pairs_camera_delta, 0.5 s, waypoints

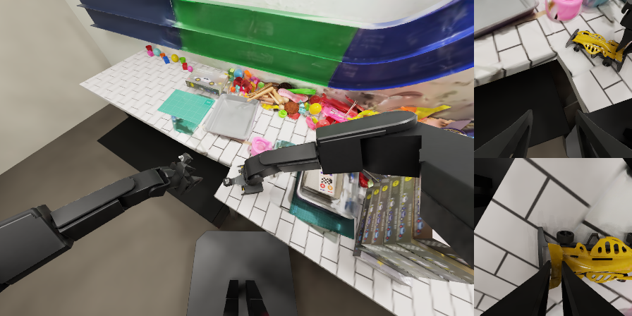R 54 121 627, -2 50 86, -15 -85 50, 12. L -157 66 579, 55 -4 83, 65 65 -39, 47. Base. Camera 645, 0 -50 -87

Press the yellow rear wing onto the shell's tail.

R: position x=+0 y=+1 z=+1 rotation rx=+0.1 ry=+0.1 rz=-0.2 grip=+11 | L: position x=+0 y=+0 z=+0 grip=+1 | base forward=+0 left=+0 turn_left=-0.1
